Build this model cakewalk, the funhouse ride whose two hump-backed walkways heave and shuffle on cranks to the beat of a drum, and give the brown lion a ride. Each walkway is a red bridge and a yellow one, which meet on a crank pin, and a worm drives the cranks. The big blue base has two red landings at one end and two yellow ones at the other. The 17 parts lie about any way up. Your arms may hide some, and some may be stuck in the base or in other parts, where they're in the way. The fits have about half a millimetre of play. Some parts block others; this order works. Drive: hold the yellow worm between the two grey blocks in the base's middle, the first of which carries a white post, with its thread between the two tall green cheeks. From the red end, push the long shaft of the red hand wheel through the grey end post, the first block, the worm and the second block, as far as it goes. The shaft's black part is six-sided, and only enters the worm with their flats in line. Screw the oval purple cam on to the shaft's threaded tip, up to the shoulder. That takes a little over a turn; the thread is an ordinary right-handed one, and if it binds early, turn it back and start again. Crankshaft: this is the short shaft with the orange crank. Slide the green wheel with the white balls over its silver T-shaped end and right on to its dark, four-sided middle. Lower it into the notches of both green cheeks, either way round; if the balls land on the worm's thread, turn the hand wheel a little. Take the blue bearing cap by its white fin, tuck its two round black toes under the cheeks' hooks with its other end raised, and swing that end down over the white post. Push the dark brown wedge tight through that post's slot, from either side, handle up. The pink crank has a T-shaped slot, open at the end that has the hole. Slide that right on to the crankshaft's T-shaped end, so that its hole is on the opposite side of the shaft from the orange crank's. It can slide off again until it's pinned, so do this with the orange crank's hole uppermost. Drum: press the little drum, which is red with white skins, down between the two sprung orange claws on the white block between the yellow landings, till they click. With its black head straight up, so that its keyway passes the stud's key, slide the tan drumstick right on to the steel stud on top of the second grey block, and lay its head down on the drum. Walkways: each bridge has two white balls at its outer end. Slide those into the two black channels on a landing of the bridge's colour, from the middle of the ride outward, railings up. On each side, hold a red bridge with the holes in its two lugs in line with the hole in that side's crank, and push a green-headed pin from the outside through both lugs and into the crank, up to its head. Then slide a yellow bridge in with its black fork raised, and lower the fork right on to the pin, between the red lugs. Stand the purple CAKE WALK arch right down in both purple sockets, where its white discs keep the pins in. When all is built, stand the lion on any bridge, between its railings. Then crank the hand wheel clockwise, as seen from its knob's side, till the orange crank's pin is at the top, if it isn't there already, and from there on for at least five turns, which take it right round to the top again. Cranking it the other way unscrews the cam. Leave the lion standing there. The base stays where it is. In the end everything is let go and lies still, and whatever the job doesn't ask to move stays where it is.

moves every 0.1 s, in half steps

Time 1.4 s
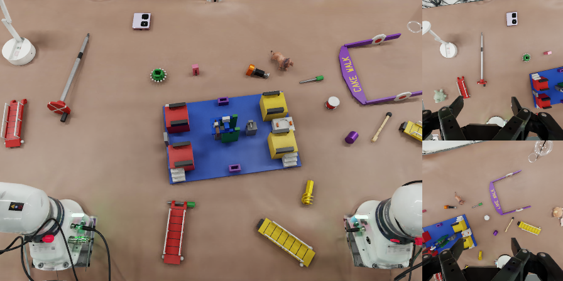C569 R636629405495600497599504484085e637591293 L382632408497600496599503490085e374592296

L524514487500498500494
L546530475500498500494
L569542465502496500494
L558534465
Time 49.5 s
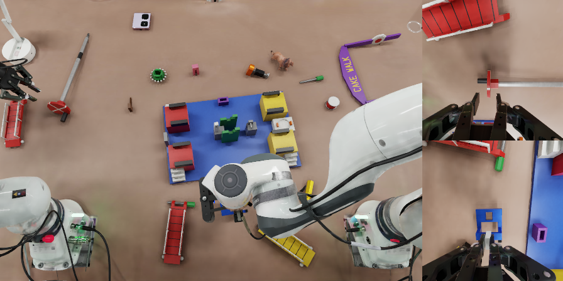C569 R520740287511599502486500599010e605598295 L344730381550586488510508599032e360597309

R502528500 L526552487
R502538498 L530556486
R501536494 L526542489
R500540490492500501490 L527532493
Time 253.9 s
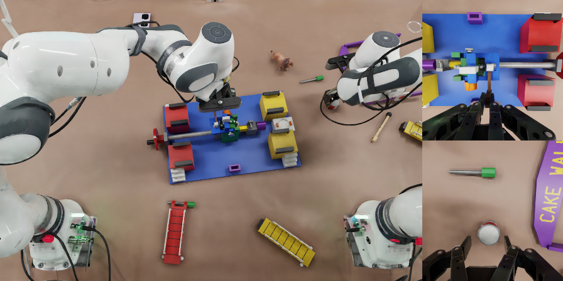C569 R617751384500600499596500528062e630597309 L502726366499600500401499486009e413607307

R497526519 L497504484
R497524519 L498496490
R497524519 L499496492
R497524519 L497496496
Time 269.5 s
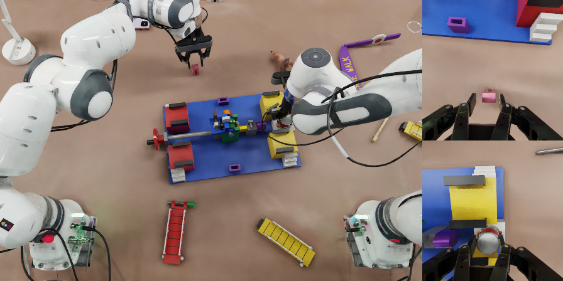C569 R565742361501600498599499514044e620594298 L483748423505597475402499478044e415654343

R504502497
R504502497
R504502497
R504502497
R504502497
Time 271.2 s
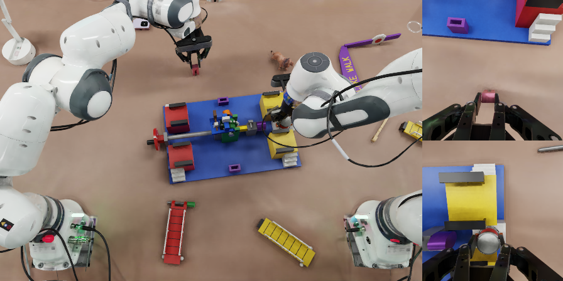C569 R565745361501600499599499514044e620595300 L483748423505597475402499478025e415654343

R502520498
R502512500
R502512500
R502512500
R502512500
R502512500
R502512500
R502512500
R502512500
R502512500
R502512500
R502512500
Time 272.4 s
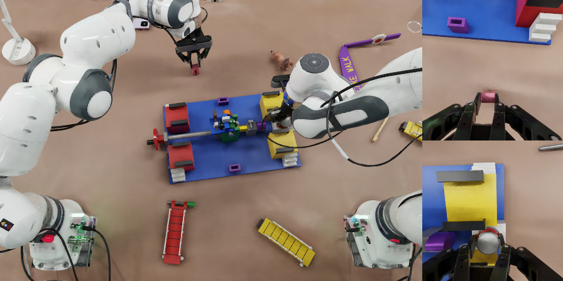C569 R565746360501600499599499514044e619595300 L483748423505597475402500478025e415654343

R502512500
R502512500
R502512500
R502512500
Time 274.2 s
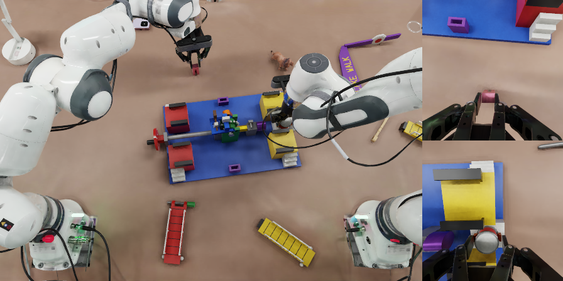C569 R566746360502600498599498514054e619595300 L483748423505597475402500478025e415654343

R496498503
R496500503
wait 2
R498480502 L500472498
R498460502 L500442498
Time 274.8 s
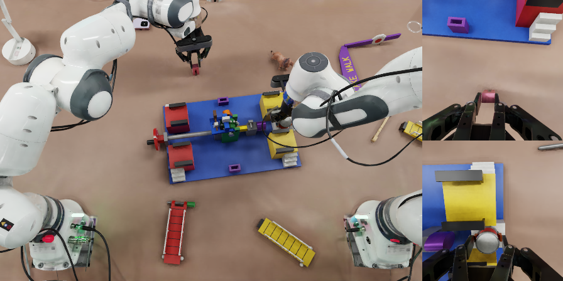C569 R566745361502600498599498514054e620595300 L483748423505597475402500478025e415654343

R509424502498502502500 L502400491498490498490
R519390503497504505500 L502362489496478499490
R551402503495510505496 L503352483494468499490
R582428503493514505500 L504362477493464497490
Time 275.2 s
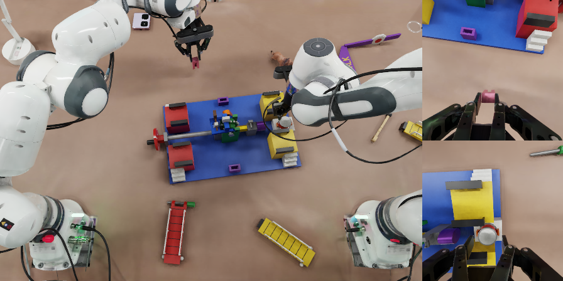C569 R568735362502600494599499511052e622593295 L484734424506597475405499470025e414649342

R602462501491518506500 L506382468491462496490
R611490497489520506500 L507400460489460496490
R613502493489522506500 L504408457487458496490
R608504492489522506500 L504410455487458496490
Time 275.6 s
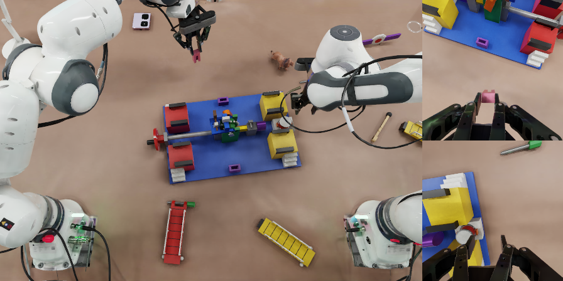C569 R583734365499599487600501500050e626592292 L485723421511596475412498453025e412640340

R604500491489522506493 L502410455489458494490
R602496491489522508493 L501412453489458494490
R600496491489522508493 L501414453491458494490
R600496491489522508495 L503418453491458494490
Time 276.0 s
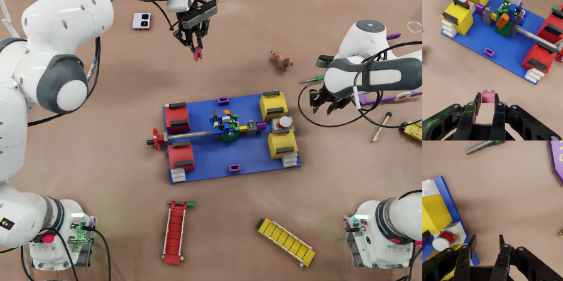C569 R598736366496598481599502489043e629592294 L487713417517595473421496438025e409632337

R598498492489522508500 L503422453491458496490
R594500492489522508500 L501424453493456495490
R593502495489522508500 L501428451493456495490
R591504497489522508500 L503430449493456493490
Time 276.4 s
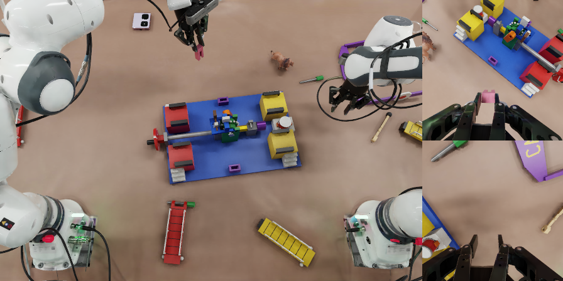C569 R614736367492597475597502478039e632592295 L489706412522594473434494425025e407624333

R589508499489522508500 L502430447493456495490
R586510504487522508493 L502434445493456495490
R585512508487522508493 L502436445493456495490
R584514515486522511493 L502440445493456495490
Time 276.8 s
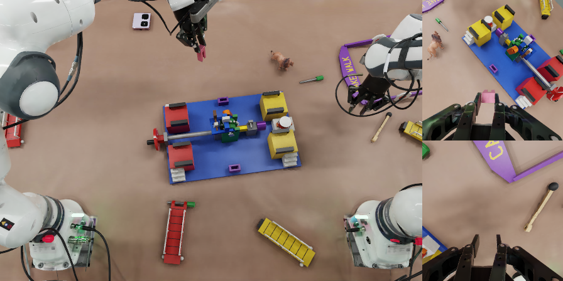C569 R629737366488595471594502467033e636592297 L491700406527593475449492415025e404616327

R587516516486522511500 L500444445493456495490
R587516518486522511500 L500444445493454495490
R587516518487522508500 L498446445495454493490
R585516519487522508500 L498448445495454493490
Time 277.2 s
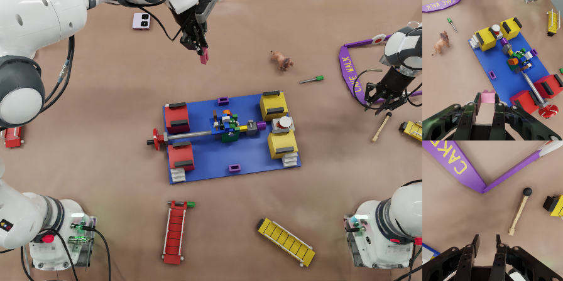C569 R644739368483592465590501457032e639595304 L493695400532592477465489407025e402609320

R583516519488522510500 L496450444495454493490
R583516519488522510500 L496452444493454495490
R585516519488522510500 L495454442493454493490
R587516520488522510500 L496456444493454493490
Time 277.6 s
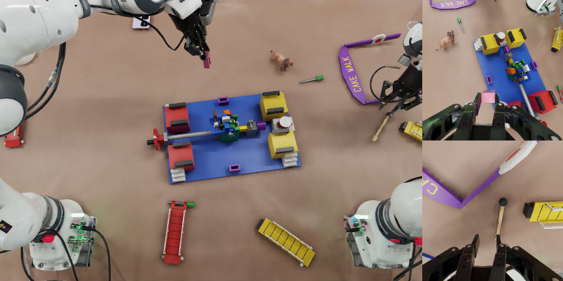C569 R658740369477589461585499447032e643598312 L495692394536592481483487402025e400604313

R585516521488522510500 L496458444493454493490
R556512518492516510500 L496460438493448493490
R527510515496510509500 L499460431492442491490
R503506514499504506500 L500462425490438492490
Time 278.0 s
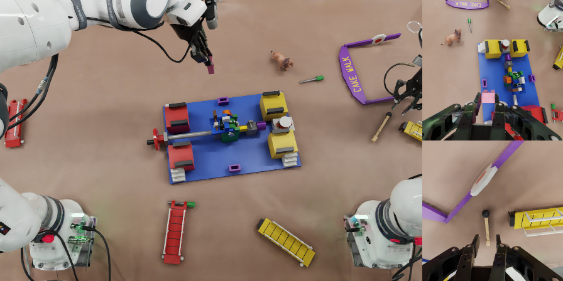C569 R668742370473587458581497441032e647602318 L498690386539591487505484401025e397599306

R490502510501502506500 L497466419490438492490
R487498508503502506500 L495470420490436492490
R487498507503502506500 L495474420490436490490
R487498507503502506500 L493478422488436490490
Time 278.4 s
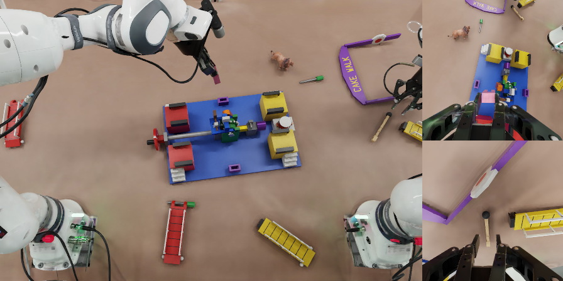C569 R668742371473587458581497441032e647603319 L502689376542590495532480407025e394595297

R487498507503502506500 L491482422488436490490
R487498507503502506500 L490488427488436490490
R489498504503502506500 L489492431490438492490
R493498503 L488498435491438494490
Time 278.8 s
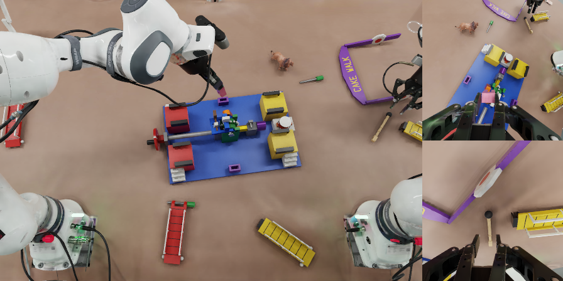C569 R667742371471586459580498440032e647603319 L505690365545589502556474421025e391593291

L485500440493438495490
L483504444493438495490
L484506446493438495490
L483510450493438493490
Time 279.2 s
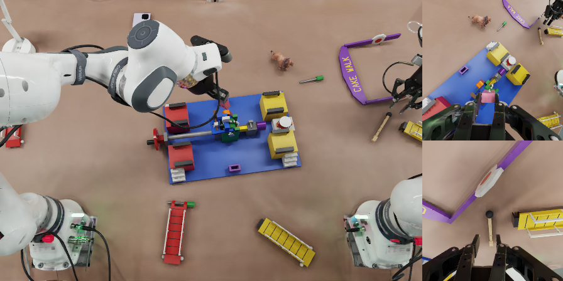C569 R667742372471586459580499440032e647603319 L508694355543590511576471441025e390592287

L481512455493438493490
L482514459493438493490
L481516463493440493490
L480520471493440493490
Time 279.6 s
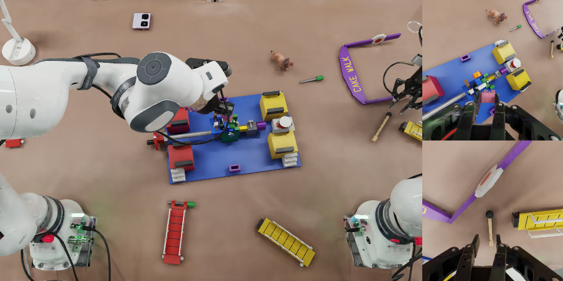C569 R667742372470586459580499440032e648603319 L509700347539590518589468466025e391592286

L480524479493438493490
L483530485493438493490
L488536488491438494490
L493540493491446494490
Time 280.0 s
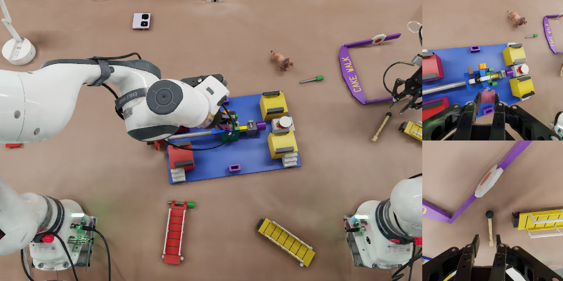C569 R667742372470586459580500440032e648603319 L509706342534591526594467493025e392592286

L493540497493454493490
L495534505495464495490
L496516511497474496490
L503508514497482496490
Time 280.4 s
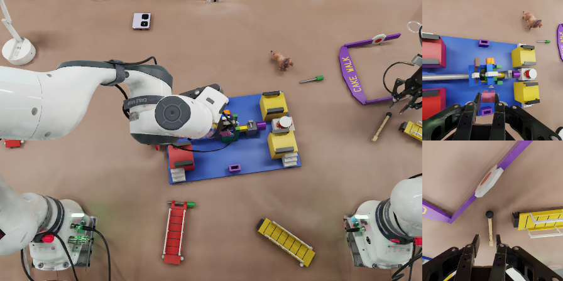C569 R667742372470586459580500440032e648603319 L509713340530591528594466508025e395594290

L505502515499488496490
L505502515501490496490
L505504515501492496490
L503500516501492496490
